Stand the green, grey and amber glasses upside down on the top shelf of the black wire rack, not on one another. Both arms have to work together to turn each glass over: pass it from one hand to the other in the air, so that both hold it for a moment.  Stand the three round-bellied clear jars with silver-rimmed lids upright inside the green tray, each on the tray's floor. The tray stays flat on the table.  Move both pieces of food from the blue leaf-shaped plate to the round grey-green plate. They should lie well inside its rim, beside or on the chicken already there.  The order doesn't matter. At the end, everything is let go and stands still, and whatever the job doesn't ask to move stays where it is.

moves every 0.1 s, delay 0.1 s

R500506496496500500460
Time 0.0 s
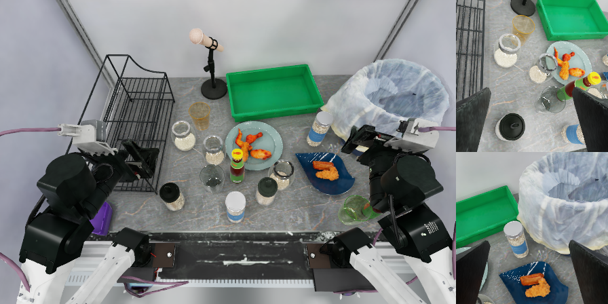C560 R586631339528503596595511472088 L444635333523526594594468485087

R501512492491499501460
R502523485484499501460
R503528478479498502486
R502532475476498503491
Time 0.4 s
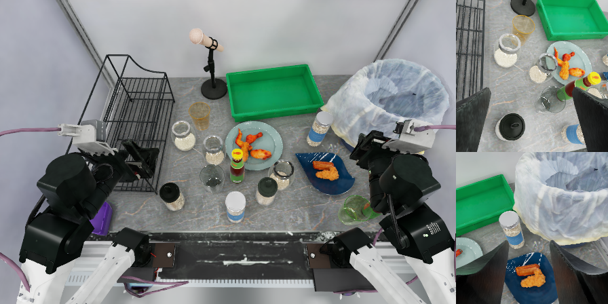C560 R586636337528511596596508472041 L444635333523526594594468485087

R501538473473497503500
R500543473471497503500
R499544473470497504500
R498543473470496504500
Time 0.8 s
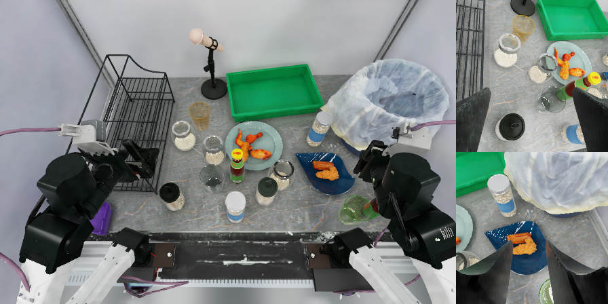C560 R587645330526533591596503472036 L444635333523526594594468485087

R497541473471496504500
R496541474472495505500
R495540474472495504500
R496540476472495504500
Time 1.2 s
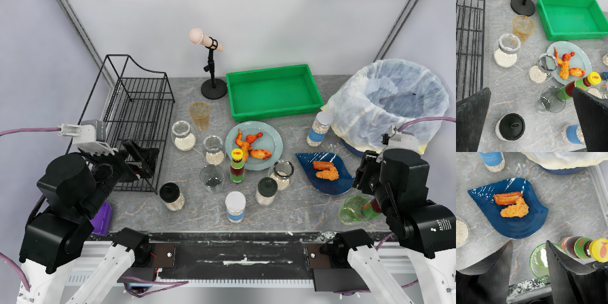C560 R588658323523558578596499472036 L444635333523526594594468485087

R495541478472494503500
R496542480472494503500
R497542482474494503500
R497534485479495502500
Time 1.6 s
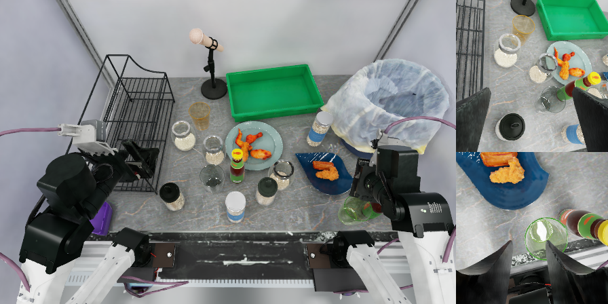C560 R587669318519577561597495475036 L444635333523526594594468485087

R497527489486495502500
R497521493491496501500
R498519494494498501500
R499516497496499501500
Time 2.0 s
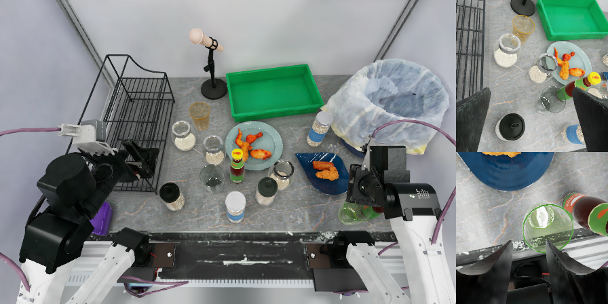C560 R587678316516586549598494479036 L444635333523526594594468485087

R499513499
R500511501499499500500
R500510502
R500509502499499500500
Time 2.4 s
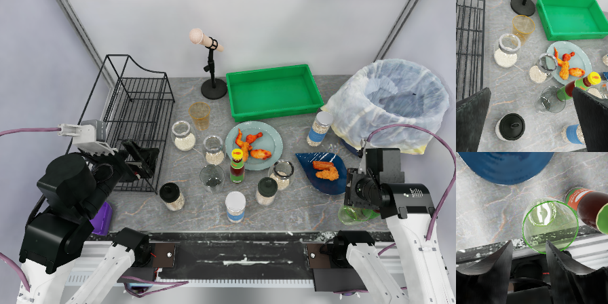C560 R587682314515588546598494480036 L444635333523526594594468485087

R500507502
R500504502
R500503502
R500502502
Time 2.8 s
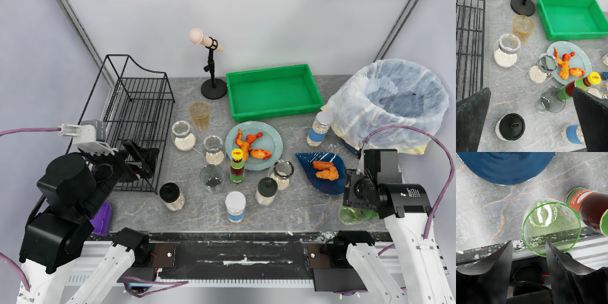C560 R586684315515588545598494480036 L444635333523526594594468485087

R500502501
R500502501
R500502501
R500502501
R500502501
R500502500
R500502500
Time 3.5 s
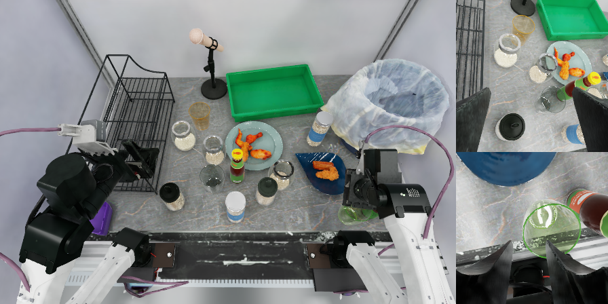C560 R586684315515588545598494480036 L444635333523526594594468485087

hold
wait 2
R499512501
R498522501
R498531501
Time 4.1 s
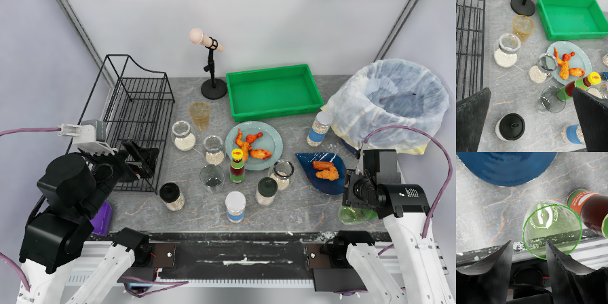C560 R586686315515588545598493481036 L444635333523526594594468485087

R499530503
R499522506504500500500
R499517508505500500500
R498512508505500500500
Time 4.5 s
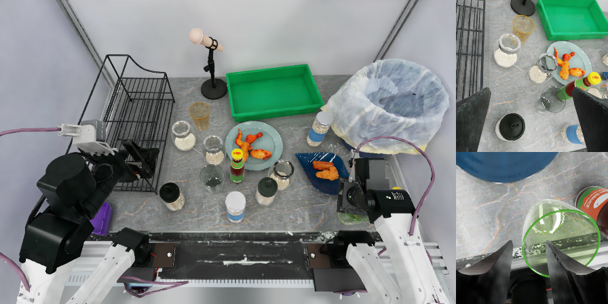C560 R586697314515590541598493481036 L444635333523526594594468485087

R499511507504500500500
R499506506504500500500
R499501505503500500500
R499498504503500500464
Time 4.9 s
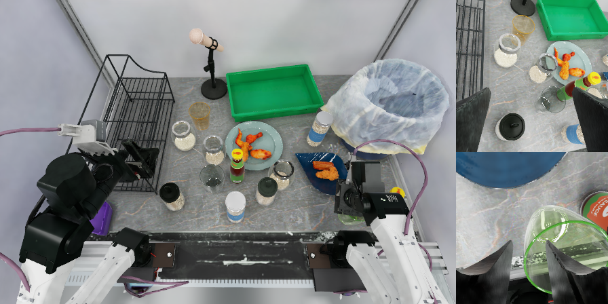C560 R586701314514589542598493481036 L444635333523526594594468485087

R499497503503500500464
R499497502502500500477
R499497502502500499494
R499497502502500499494
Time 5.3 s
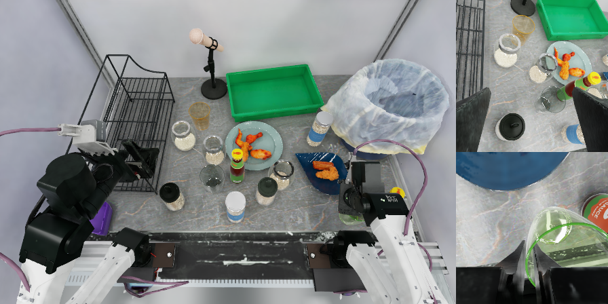C560 R586701315514589543598494481007 L444635333523526594594468485087

R500497502502500499494
R501486502 L506502508500500496500
R501476502 L511503516500499491500
R500461502502502501494 L518505525499498486500
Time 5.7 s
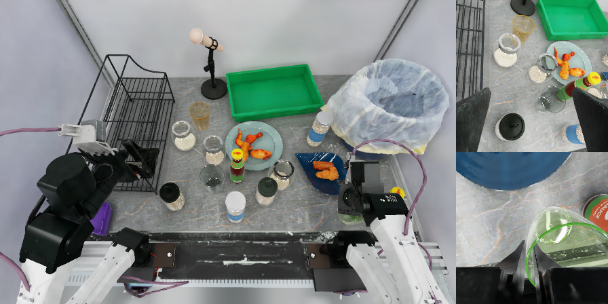C560 R586701315514589543598494482007 L444636333524526593593467486087

R500448504503502503494 L522503532500498482500
R499449503503502503494 L520498532502497481500
R493453504502503508494 L518494530504496479500
R486458505500502513494 L518489527505496478500
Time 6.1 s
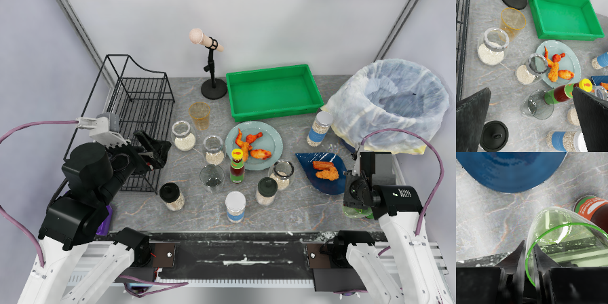C560 R586688317512588547598497480007 L450641341526529592589456489087

R482460508500502516494 L517487524505497478500
R477460514501503518494 L518488526505497478500
R471461517503502520494 L519491527504497478500
R470461518503502520494 L520492526504498478500
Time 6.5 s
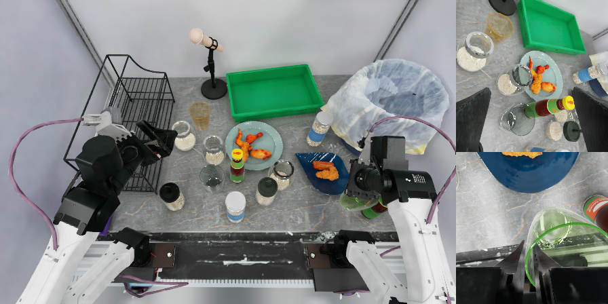C560 R582678321502589546597509479007 L455642348527525593580441493087

R468461520504503521494 L521492527504498478500
R466461522504502521494 L522491528505498477500
R465463522504502521494 L522489528506498478500
R463462523504501522494 L522489529506497477500
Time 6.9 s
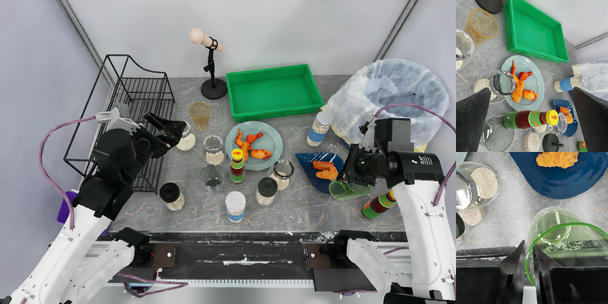C560 R575670328488587547594526477007 L461645355529523593569428496087

R462462525504501523494 L521487529506496477500
R463462526505501522494 L520487529506496478500
R461459529507500523494 L519485529507496477500
R460458531508500523494 L519485530507496477500
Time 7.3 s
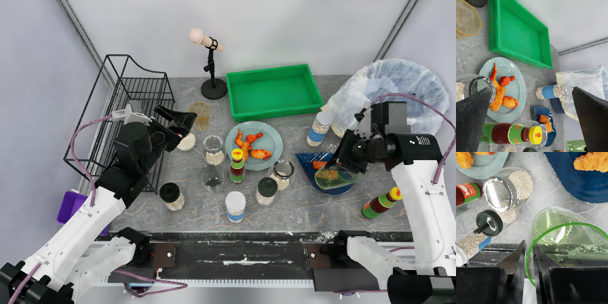C560 R566664334473584546587542475007 L468648364531520593555417500087

R461458531508500523494 L519487529506496477500
R460458532509499523494 L520487528506496477500
R459457533509499524494 L520486528506496476500
R460457532510499523494 L518486527506495477500
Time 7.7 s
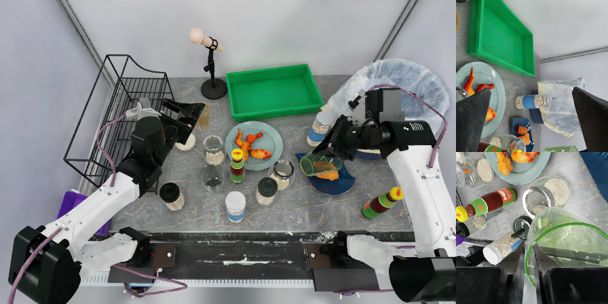C560 R558658343459577548578557475007 L475651373531516594540408502087

R459456534510499524494 L518486528506495477500
R459455535511498525494 L519483528506495476500
R461455534511498524494 L518479527507496476500
R461455536511497525494 L520473523508496476500
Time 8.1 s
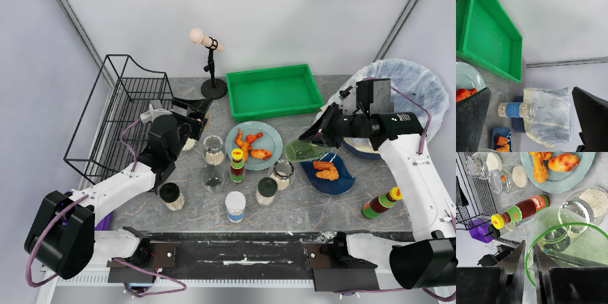C560 R548654352447567551567571477007 L482657381530514594524403507087

R460455537512497526494 L523468520509496476500
R464456533512497524494 L521466515509496479500
R464460534513497526494 L513468510509496484500
R463465535513496528494 L503470507508496489500
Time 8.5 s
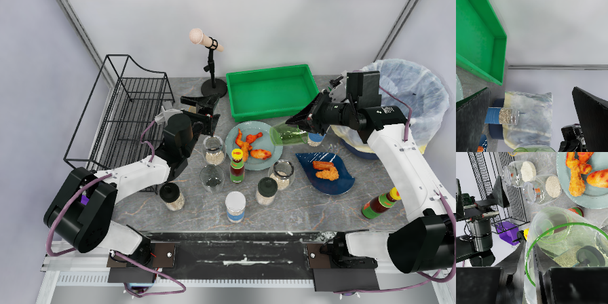C560 R540649363436554555552583480007 L489657385530510595508401507087

R469471527511496524494 L498471505507497492500
R466473528510495524494 L498475504507497494500
R466468527512496523494 L499477503506498495500
R465465526513495523494 L499478503506498496500
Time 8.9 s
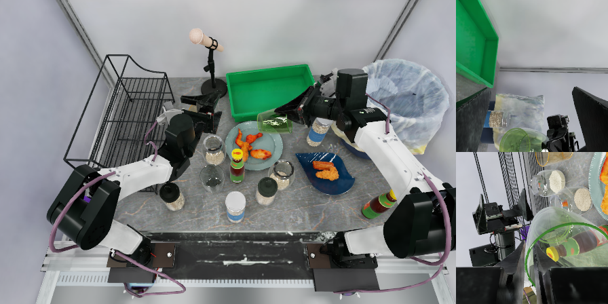C560 R533649373427538557536592483007 L490655386528506596504400506087

R468466523513496521494 L499479503505499496500
R474466518512496518494 L500480503505499496500
R478465513511497516494 L500480502505499496500
R481466509511497514494 L500480502505499496500
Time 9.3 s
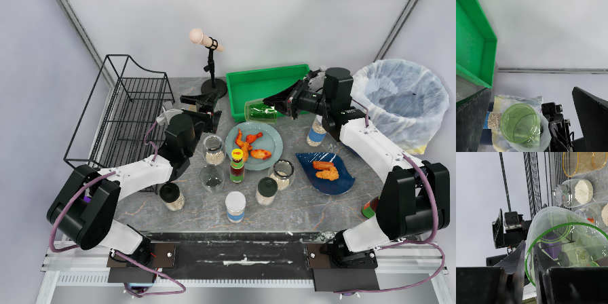C560 R526648382422524558521597488007 L489655386528506596503400505087

R483469506510497512494 L500480503505499496500
R485471504509497510494 L500480503505499497500
R487474503508497509494 L500480502505499497500
R487475503508497508494 L500480503505499497500
